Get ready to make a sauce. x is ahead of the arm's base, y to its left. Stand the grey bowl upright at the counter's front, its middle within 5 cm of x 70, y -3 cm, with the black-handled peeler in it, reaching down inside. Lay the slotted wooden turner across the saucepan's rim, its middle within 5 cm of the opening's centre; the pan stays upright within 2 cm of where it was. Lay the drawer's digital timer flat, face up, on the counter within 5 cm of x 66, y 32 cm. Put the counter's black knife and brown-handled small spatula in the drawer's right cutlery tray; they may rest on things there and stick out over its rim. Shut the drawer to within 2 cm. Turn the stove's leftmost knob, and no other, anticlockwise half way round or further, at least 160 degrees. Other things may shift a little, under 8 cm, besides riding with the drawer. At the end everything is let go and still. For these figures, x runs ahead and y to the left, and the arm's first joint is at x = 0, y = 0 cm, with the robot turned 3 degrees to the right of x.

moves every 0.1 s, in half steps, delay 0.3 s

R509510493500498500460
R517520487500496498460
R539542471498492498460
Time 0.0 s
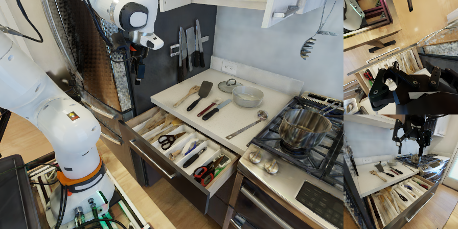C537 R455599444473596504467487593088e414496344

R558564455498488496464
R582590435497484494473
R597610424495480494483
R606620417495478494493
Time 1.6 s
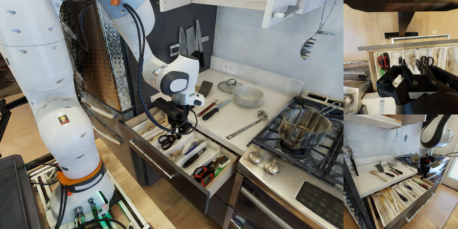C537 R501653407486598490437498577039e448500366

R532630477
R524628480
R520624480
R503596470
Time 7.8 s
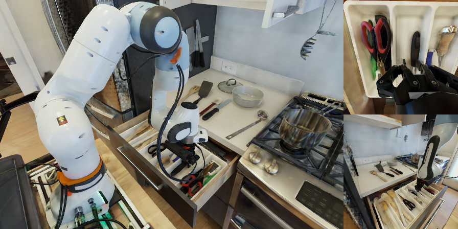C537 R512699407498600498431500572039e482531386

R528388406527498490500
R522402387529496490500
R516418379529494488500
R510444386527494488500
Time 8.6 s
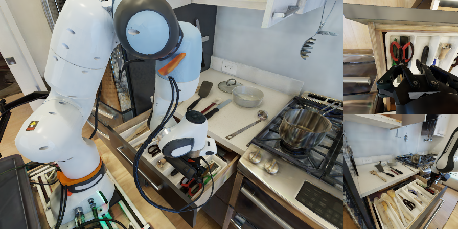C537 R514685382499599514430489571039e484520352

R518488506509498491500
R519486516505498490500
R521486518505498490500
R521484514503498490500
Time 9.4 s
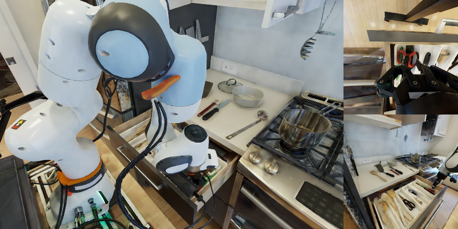C537 R514684373500598521429485569039e483520335

R502496498
R500496496
R500496496
R500496496
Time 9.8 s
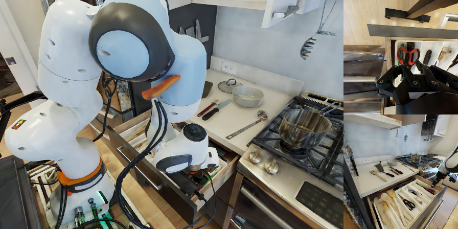C537 R516683374503597522428486568039e483520335

R498496498
hold
hold
hold
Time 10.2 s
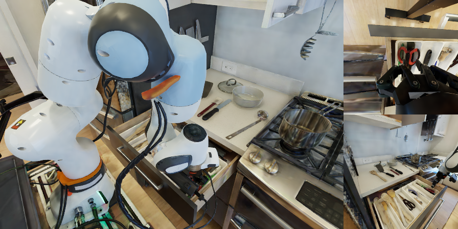C537 R516683374503597523429486569039e483520335

hold
hold
hold
hold
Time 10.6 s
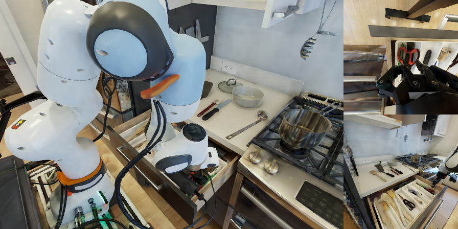C537 R515683374503597522428486569039e483520335

hold
R500518502
R499534506500504502500
R499552510
R501566514
R504570518
R509568517
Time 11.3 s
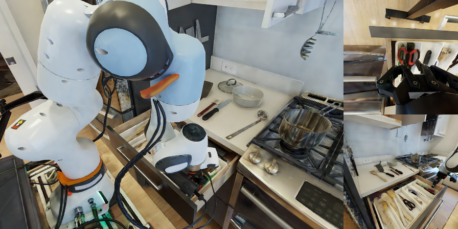C537 R515683373503598522428487568039e483520336

R511562515
R511558511
R511556509
R509556507
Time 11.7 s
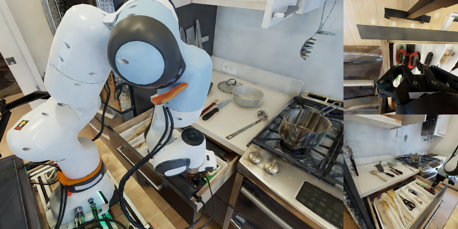C537 R514689375502597522428486568039e488525338

R510546505
R508538503
R508530501
R506526499
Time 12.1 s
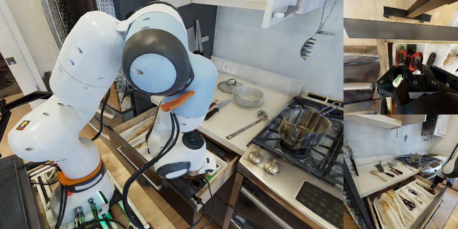C537 R515693376502597523429485568039e492530339

R506524499498504498462
R504522500498502500462
R502518502498502500464
R502512500498500500473
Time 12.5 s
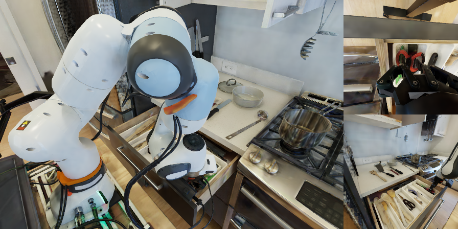C537 R515695376502597523429486569037e493532340

R500510498500500500473
R498510496500500502474
R498510496
R498510496
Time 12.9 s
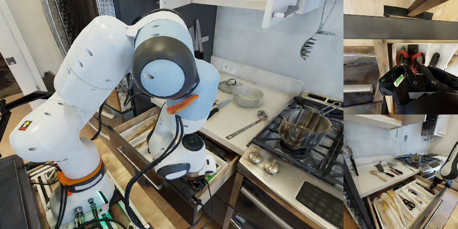C537 R516696377504597522430487570027e494533342

R498510496
R498510496
R498510496
R498510496
R498510496
R498510496
R498510496
R498510496
R498510496
R498510496
R496496496
R495480494
R493476491498510502490
R489470489494520501490
R485474487488538503490
R481478484484552503490
R481486488484544501490
R483496488488534501479
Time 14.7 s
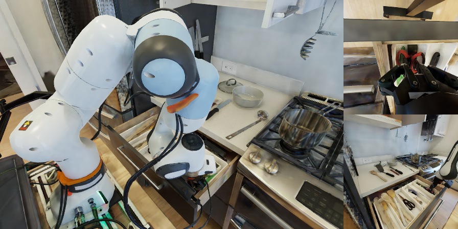C537 R516696377504598521434487574027e494532344

R487506487494520501484
R489514485498512504486
R489514485500510504486
R489514485500508504486
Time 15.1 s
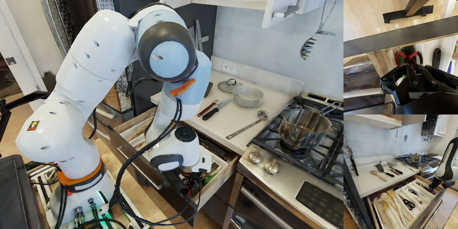C537 R514696377508599513449493585014e493531354

R487514485500508504490
R487514485500506504490
R487514485500506504523
R487514485500506504523
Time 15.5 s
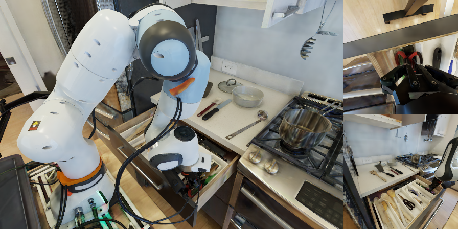C537 R514696377509599513450494586014e493531355

R487514485500506504523
R491510491500506504514
R494504499500504502505
R496498506
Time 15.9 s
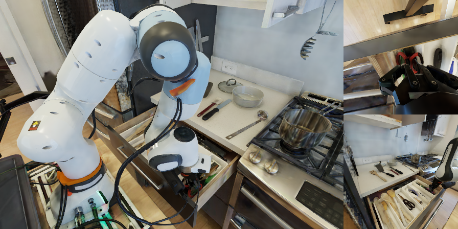C537 R514697375509599512451494587027e494532355

R497496506
R497494506
R497494506
R497494506
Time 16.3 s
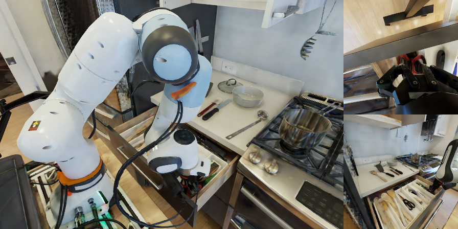C537 R513698374508599511453494588037e495533355

R497494506
R497494506
R498496504
R498496502
R498496500
R500496498
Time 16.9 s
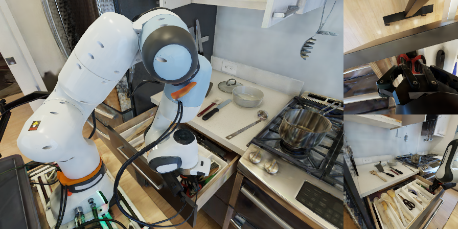C537 R513698375508599512453493588037e494533355

R500496498
R500496498
R498496498
R500496496
R500498496
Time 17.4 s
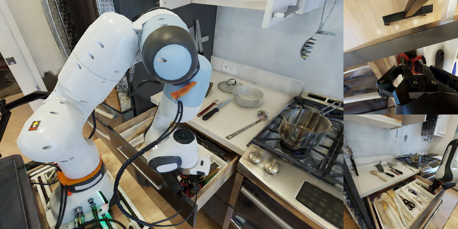C537 R513698375508599512453493588037e494533355

hold
hold
hold
hold
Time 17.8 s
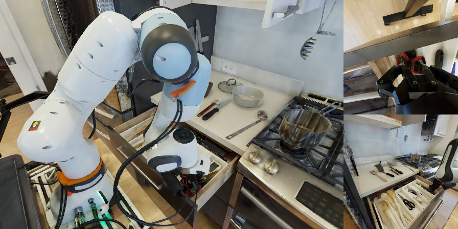C537 R513697375508599512453493588037e494532355

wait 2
R500482496
R499464494
R504448498500498500540
R510438505500498500540
R530446529500494500540
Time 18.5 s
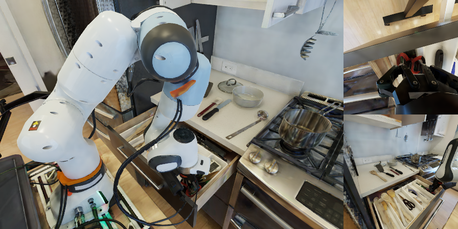C537 R513697375508599512453493588037e493531355

R548460550500488500540
R568472574498484500530
R585484590496482500521
R596490601496480498512
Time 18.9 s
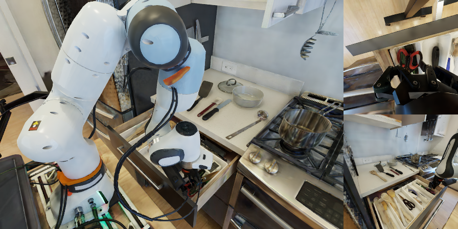C537 R515690376507599511451494587063e488525356

R602494599496480498500
R602498595496480498500
R605500589494480499500
R596508578494482499500
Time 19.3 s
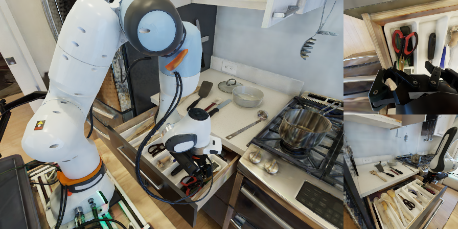C537 R526686389506599510443495582088e485522362

R590514570496484500500
R570524550496488498500
R553530533498490498500
R535534513498492500500
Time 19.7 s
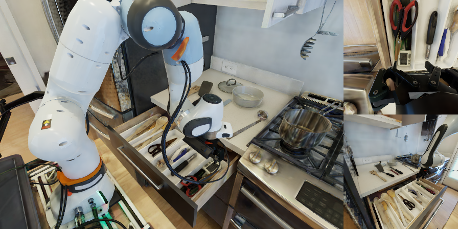C537 R538681403505600508436497577088e483522369

R524534502498494500500
R518532496
R517530493
R515528493
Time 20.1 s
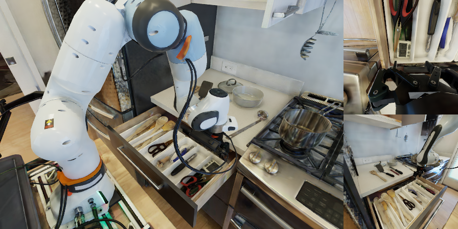C537 R544681409505600508434497575088e484524372

R512528495498494498500
R512524495
R508518499
R508510501
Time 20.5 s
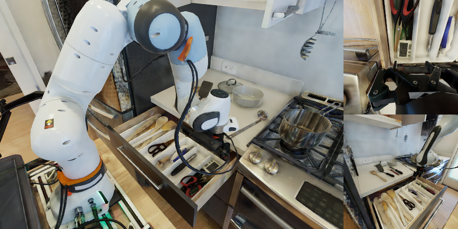C537 R545682409505600507433498574088e485526372

R506502503
R504498502
R500496502
R498496500
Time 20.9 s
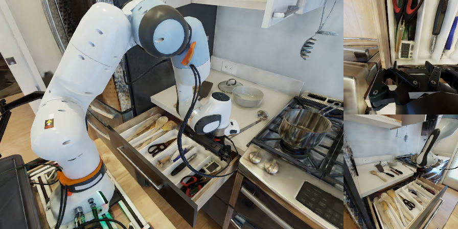C537 R546685408504600507432498573088e487528373

R496496498
R496496498
R496496498
R496496498
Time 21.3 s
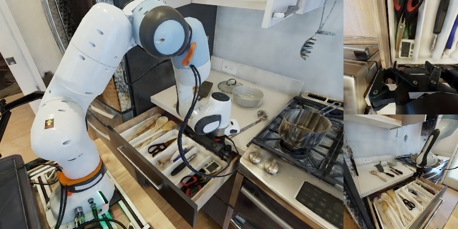C537 R547685409506600507432499573088e487528373

R494496497
R496496498
R496496498
R498496498
R498496498
R498496500
R498496500
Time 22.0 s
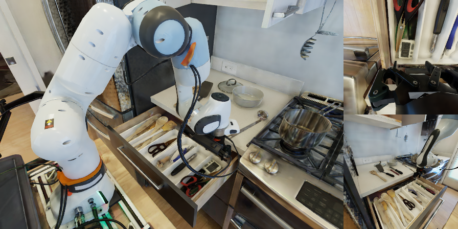C537 R547685409506600507432499573088e487528373

R500496500
hold
hold
hold
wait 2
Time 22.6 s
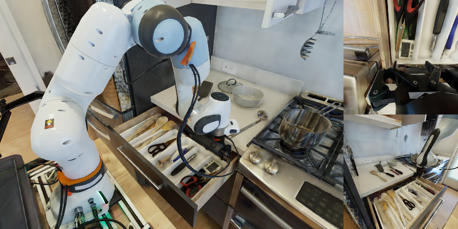C537 R547685409506600507432499573088e487528373

R502520502
R504538504
R505560506
R509578509
R513582511
R517580512
R519574512
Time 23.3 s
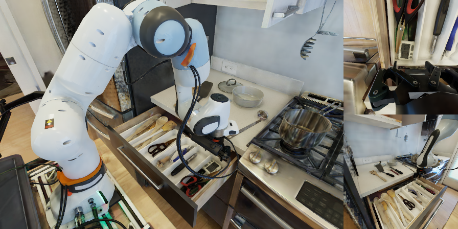C537 R546687408505600507432499573088e487529373

R519570512
R517566510
R515562509
R515556509
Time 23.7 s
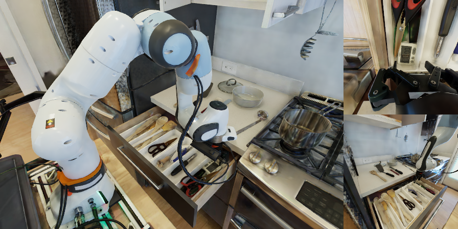C537 R545695409505600507432498573088e491535375

R515552509
R513548507
R513546507
R511538507
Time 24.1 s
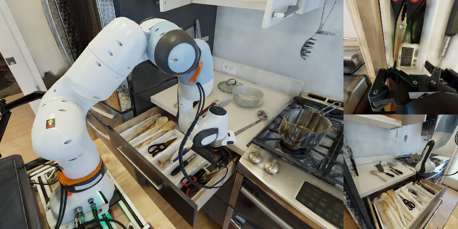C537 R546702409505600507432498573088e494541377

R511530507
R508530503
R508528503
R503524510
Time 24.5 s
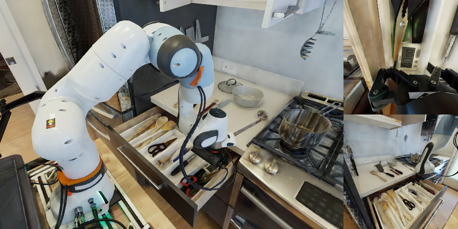C537 R546704409505600507432498573088e495544377

R496522518
R488518523
R484514525
R482512523
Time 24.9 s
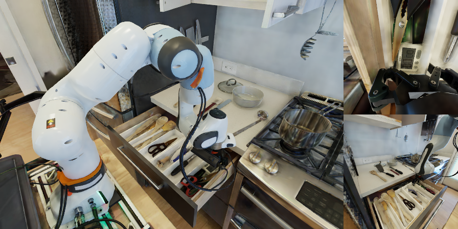C537 R546705409505600507432498573088e495544377

R476512524
R476510524
R476510524
R476510524
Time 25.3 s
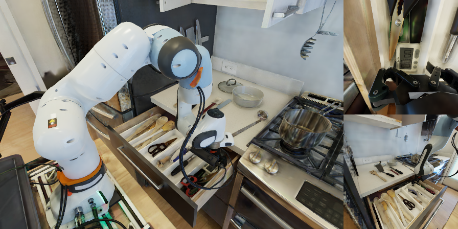C537 R545706411506600507431499572088e494545380

R476510524
R476510524
R476510524
R476510524
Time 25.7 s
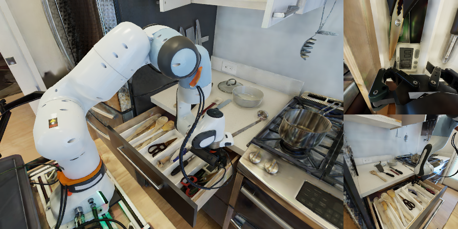C537 R545706411507600506431500572088e494545380

R476510524
R474500522
R472488522
R470478522
R466468521
R460460523
R456458524
R451460528
R449464532
R445470535501502506500
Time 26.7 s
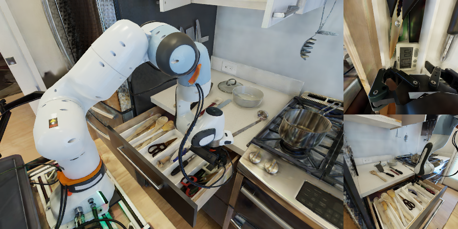C537 R545703411507600507431500572088e493543380

R442476539501502506500
R442484539501502506500
R442492539501502508500
R443498537501502508500
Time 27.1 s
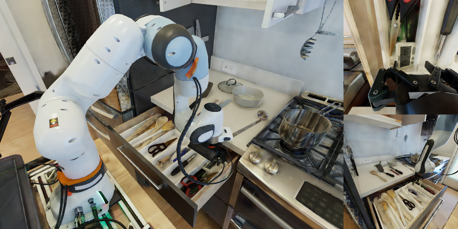C537 R544698412508599507431501573088e491538380

R445504537501502508500
R445508537501502508500
R445512537501504508500
R445514535501504508500
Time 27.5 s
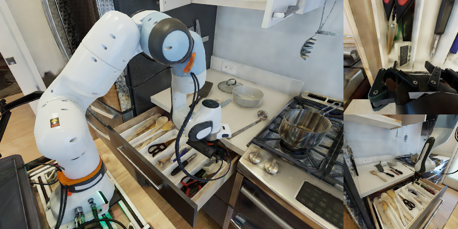C537 R542695414509599507431501572088e489536380

R447516534501502508500
R449518532501502508500
R449520530501502508500
R451520528501504508500
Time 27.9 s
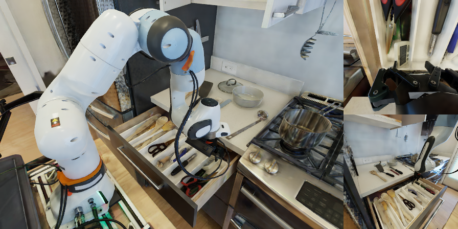C537 R542694415509599507431501572088e488535381

R451520528501504508500
R451522528501504508500
R452522526501502508500
R452522526499502508500
R452522526499502508500
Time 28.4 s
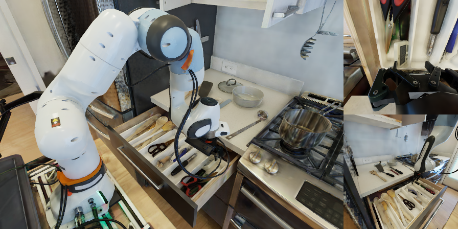C537 R541694415509599507431501572088e487534381

R449516530501502508500
R445508533501504510500
R443504535501504510500
R443498537501504510500
R442496539501504510500
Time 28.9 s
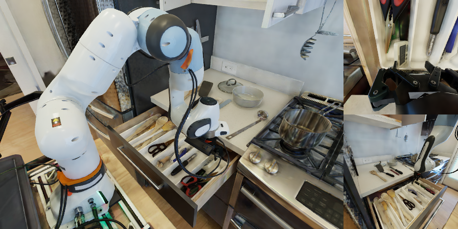C537 R541694416509599507431501572088e487534382

R445496537499504508500
R454500526499504508500
R467500511499504508500
R478500500499504506500
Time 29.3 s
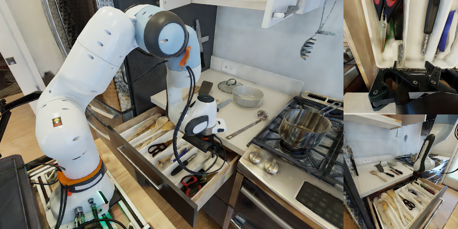C537 R537692420509599508431500572088e485533383

R484500495499506506500
R487490493499506506500
R489480493499506506500
R495466490499504506500
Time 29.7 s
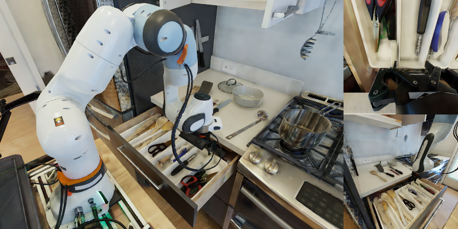C537 R534692423508599508430500571088e484532385

R501452488
R510448475500502504462
R515448463500502504462
R518458449500500504465
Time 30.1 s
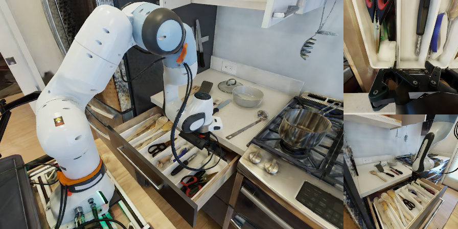C537 R534691422507600507431500572088e483531384

R519468441502500504475
R517476443502498504484
R514480451502498504494
R507484470
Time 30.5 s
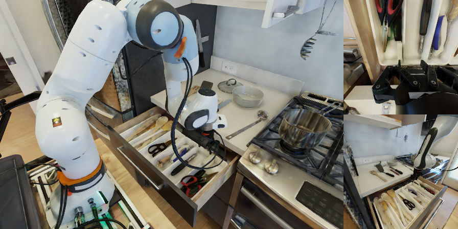C537 R538685417507600507433500574061e482527380

R499488488
R494490499
R494490503
R494490501
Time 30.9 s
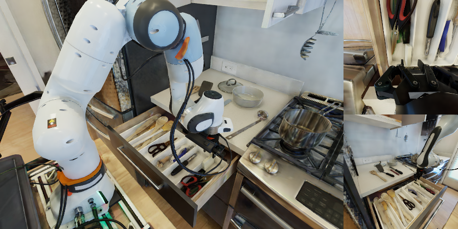C537 R541683409506600507433499575050e483525375

R496490500
R498490498
R498492498
R498496498
